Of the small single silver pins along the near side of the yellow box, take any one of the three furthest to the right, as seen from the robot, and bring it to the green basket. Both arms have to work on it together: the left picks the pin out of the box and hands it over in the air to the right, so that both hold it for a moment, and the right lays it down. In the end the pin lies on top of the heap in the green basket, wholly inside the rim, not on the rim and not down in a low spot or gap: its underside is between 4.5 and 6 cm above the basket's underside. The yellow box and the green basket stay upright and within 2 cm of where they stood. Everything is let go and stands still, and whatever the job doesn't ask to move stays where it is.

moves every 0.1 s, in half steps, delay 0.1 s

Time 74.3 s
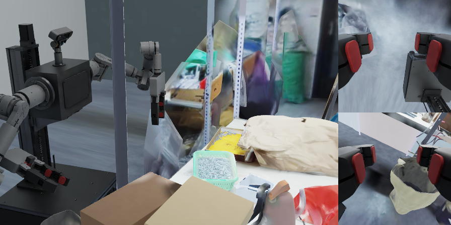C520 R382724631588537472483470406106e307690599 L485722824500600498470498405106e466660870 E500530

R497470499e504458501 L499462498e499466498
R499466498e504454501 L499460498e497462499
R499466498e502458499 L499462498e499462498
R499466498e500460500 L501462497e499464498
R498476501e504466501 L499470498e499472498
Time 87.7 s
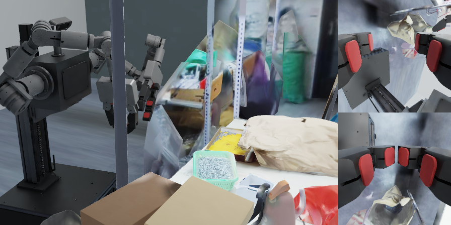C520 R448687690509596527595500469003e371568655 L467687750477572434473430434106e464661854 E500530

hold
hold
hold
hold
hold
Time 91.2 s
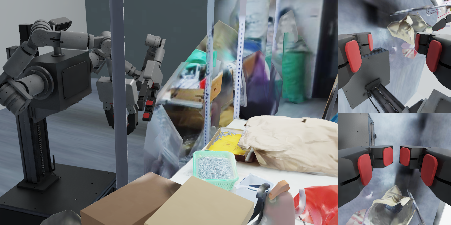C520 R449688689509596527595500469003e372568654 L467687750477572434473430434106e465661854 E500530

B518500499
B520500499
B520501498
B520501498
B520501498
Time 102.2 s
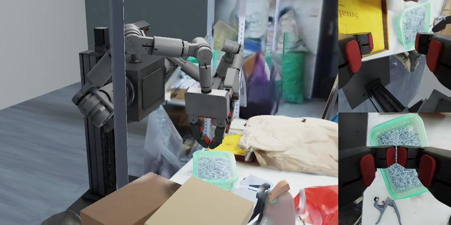C520 R546688648511596526593500463011e467568617 L568687707473572435469430435106e572661812 E500530

hold
hold
hold
hold
hold
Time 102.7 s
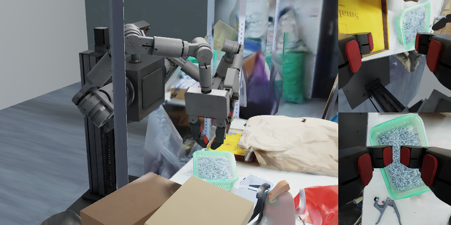C520 R546688648511596526593500463006e467568617 L568687707473572435469430435106e572661812 E500530

hold
hold
hold
hold
hold
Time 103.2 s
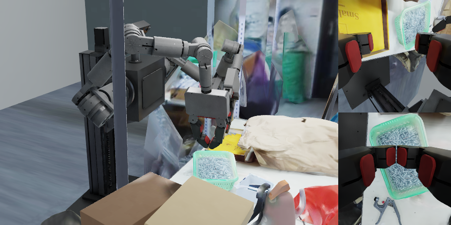C520 R546688648511596526593500463003e467568617 L568687707473572435469430435106e572661812 E500530

hold
hold
hold
hold
hold
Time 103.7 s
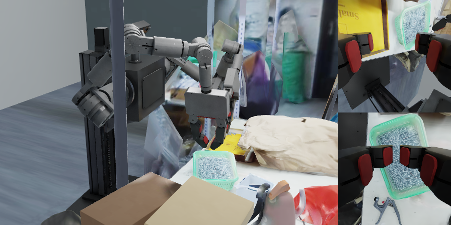C520 R546688648511596526593500463003e467568617 L568687707473572435469430435106e572661812 E500530

hold
hold
hold
hold
hold
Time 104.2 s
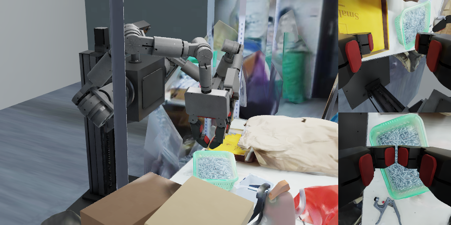C520 R546688648511596526593500463003e467568617 L568687707473572435469430435106e572661812 E500530

hold
hold
hold
hold
hold
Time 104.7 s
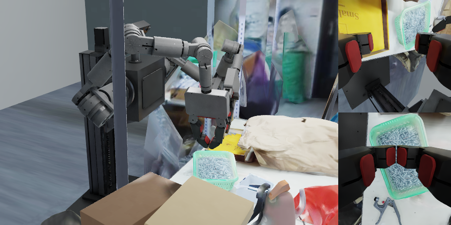C520 R546688648511596526593500463006e467568617 L568687707473572435469430435106e572661812 E500530

hold
hold
hold
hold
hold
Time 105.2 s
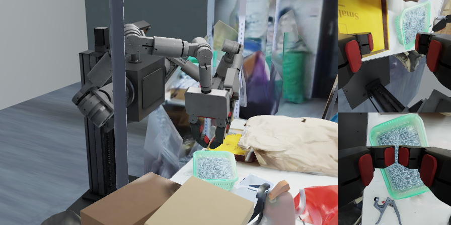C520 R546688648511596526593500463003e467568617 L568687707473572435469430435106e572661812 E500530

hold
hold
hold
hold
hold
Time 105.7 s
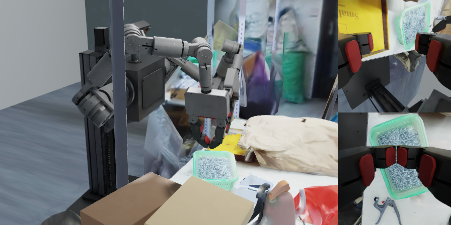C520 R546687648511596526593500463009e467568617 L568687707473572435469430435106e572661812 E500530

hold
hold
hold
hold
hold
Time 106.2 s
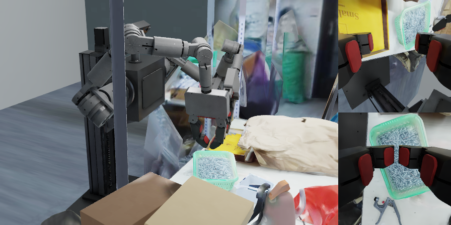C520 R546687648511596526593500463003e467568617 L568687707473572435469430435106e572661812 E500530

hold
hold
hold
hold
hold
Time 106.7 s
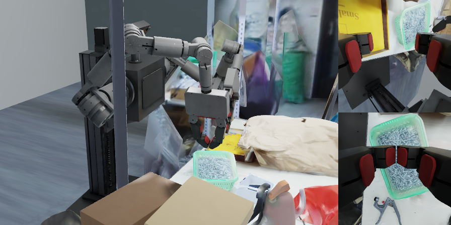C520 R546687648511596526593500463003e467568617 L568687707473572435469430435106e572662812 E500530

hold
L494510502
L486520503502500499500
L484524504
Re504504483 L484524504504500499500
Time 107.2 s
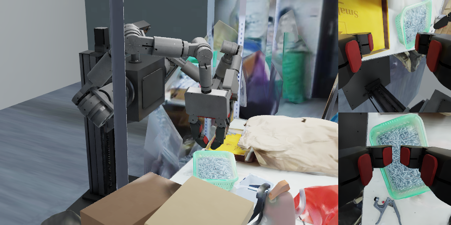C520 R546687648511596526593500463003e467568617 L566690707474572436469431435106e571664812 E500530

Re503506480 L484524504506500498500
L488518503
L488516503
L488520503504500499500
L488520503
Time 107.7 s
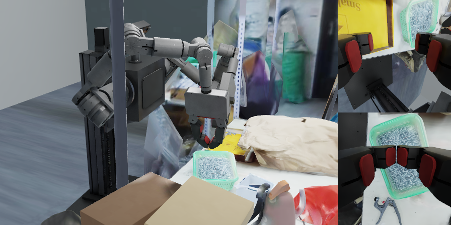C520 R546688648511596526593500463003e467569615 L563695708475575438468433433106e570667812 E500530

Re503506480 L488518503
Re504506477 L488518503504500499500
L490516502
L492512501
L494510500
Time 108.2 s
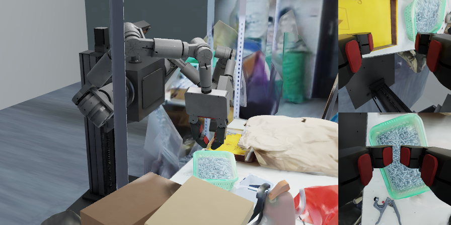C520 R546688648511596526593500463003e467569612 L560699709475576440467435431106e569669812 E500530

L496512501
L498512501
Re504506483 L498510501
Re504508483 L498510501e501498508
L498508501e501498508
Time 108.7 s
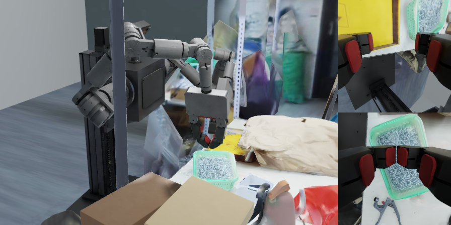C520 R547687648511596526593499463003e467570611 L559702709475576440467435431106e568671813 E500530

L501508502
L500506500
L498506501
L498506501
L500506500
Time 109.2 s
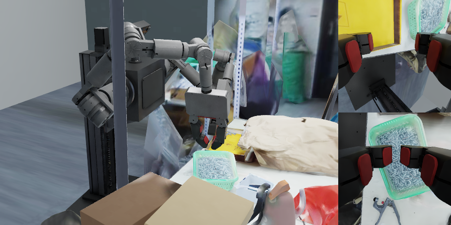C520 R547687648511596526593499463003e467570610 L558704709475576440467435431106e567672814 E500530

Re505506485 L500504500
Re505508485 L500504500
L500504500
L500506500
L498506501
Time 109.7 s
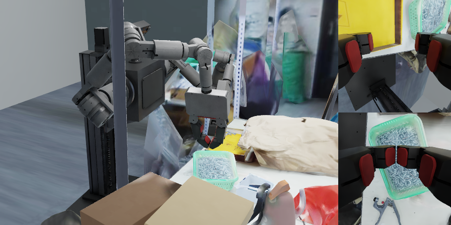C520 R547688648511596526593499462003e467570608 L558705709475576440467435431106e567673815 E500530

L498504501
L500504500e503494507
L500506500e503494507
L500506500
Re504506490
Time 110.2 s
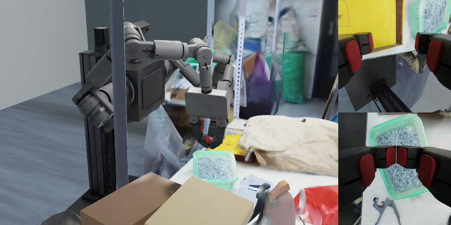C520 R547687648511596526593499463010e467570608 L558706709475576440467435431106e567673816 E500530

Re504506490
hold
hold
hold
hold
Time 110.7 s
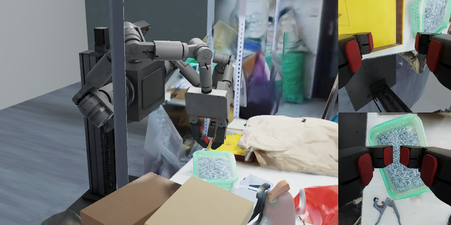C520 R547687648511596526593499463003e467571607 L558706709475576440467435431106e566673816 E500530

hold
hold
hold
hold
hold
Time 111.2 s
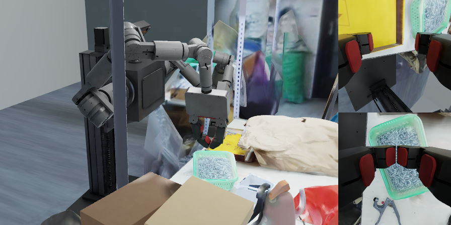C520 R547688648511596526593499463003e467571607 L558706709475576440467435431106e566673816 E500530

hold
hold
hold
hold
hold
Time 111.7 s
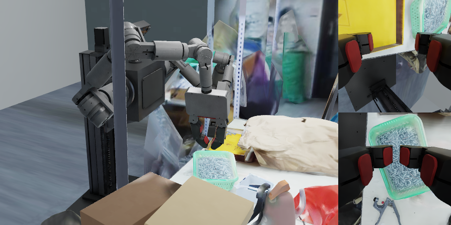C520 R547688648511596526593499463006e467571607 L558706709475576440467435431106e566673816 E500530

hold
hold
hold
hold
hold
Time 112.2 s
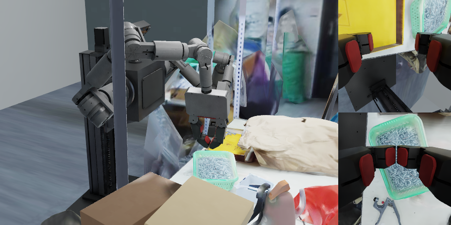C520 R547688648511596526593499463003e467571607 L558706709475576440467435431106e566673816 E500530

hold
hold
hold
hold
hold
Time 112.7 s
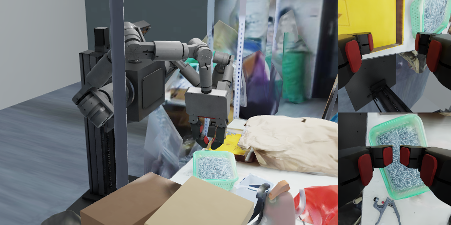C520 R547688648511596526593499463003e467571607 L558706709475576440467435431106e566673816 E500530

hold
hold
hold
hold
hold
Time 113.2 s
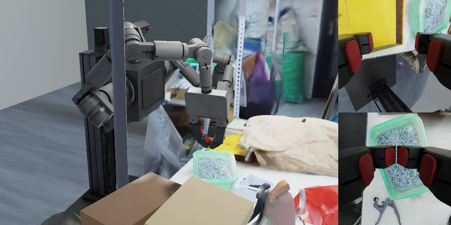C520 R547688648511596526593499463003e467571607 L558706709475576440467435431106e566673816 E500530

hold
hold
hold
hold
hold
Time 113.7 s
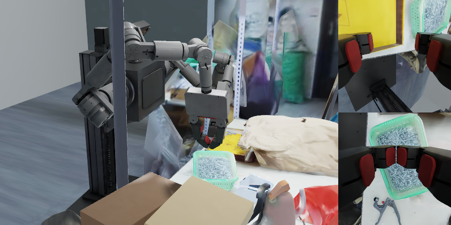C520 R546688648511596526593499463011e467571607 L558706709475576440467435431106e566673816 E500530

hold
hold
hold
hold
hold
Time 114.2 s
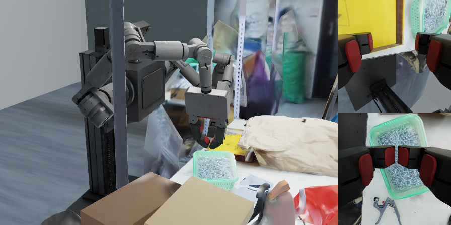C520 R546688648511596526593500463003e467571607 L558706709475576440467435431106e566673816 E500530

hold
hold
hold
hold
hold
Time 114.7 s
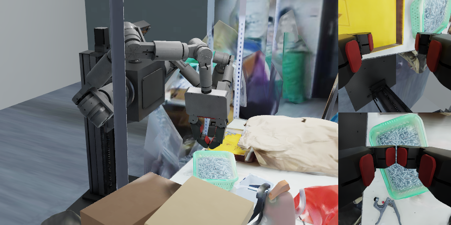C520 R546688648511596526593500463007e467571607 L558706709475576440467435431106e566673816 E500530

hold
hold
hold
hold
hold
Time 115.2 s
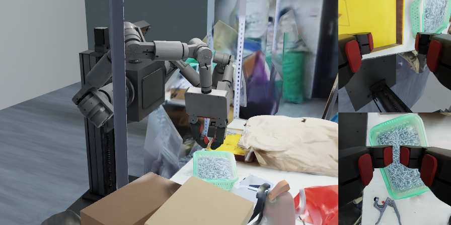C520 R546688648511596526593500463003e467571607 L558706709475576440467435431106e566673816 E500530

hold
hold
hold
hold
hold
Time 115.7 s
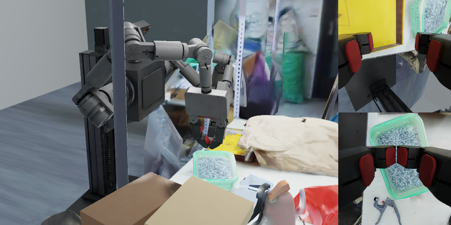C520 R546688648511596526593500463003e467571607 L558706709475576440467435431106e566673816 E500530

hold
hold
hold
L500500504
L500500506
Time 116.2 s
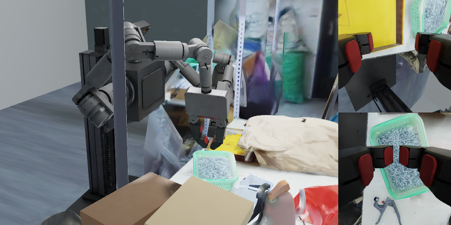C520 R546688648511596526593500463003e467571607 L558707709475576440467435431106e566673816 E500530

L500500506
hold
L497502503
L497502503
L499504503
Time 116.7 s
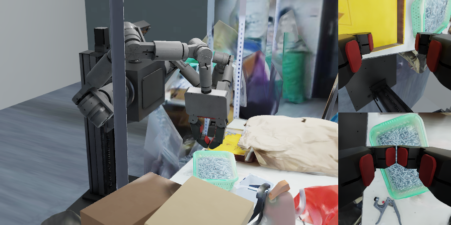C520 R546688648511596526593500463003e467571607 L558707710475576440467435431106e566673817 E500530

L499504503
L500504500
L500504500
Re504506490 L500504500
Re504506490 L498504501e503494507
